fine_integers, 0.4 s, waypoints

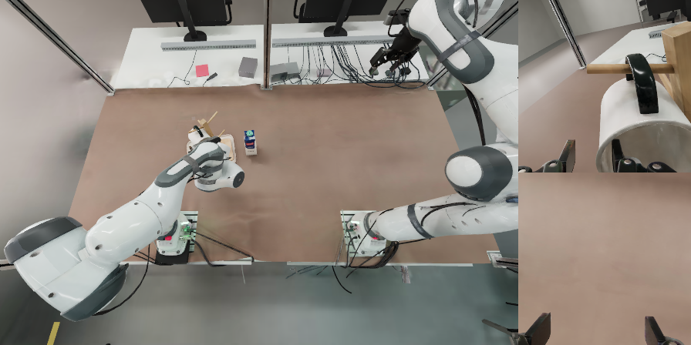R 580 -457 493, 5 5 -100, 17 -98 -4, 85. L 361 361 272, 60 70 -38, 62 -71 -33, 34. Camera -41 32 1055, 32 2 -95, 0 -100 -2
58041,-45658,49305,-30853,-2690,-910,8536,36068,36093,27246,-21207,-5353,-11941,3450

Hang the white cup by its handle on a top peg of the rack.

58039,-45659,49308,-30854,-2689,-910,8534,32056,32105,28246,-21209,-5371,-11896,3809
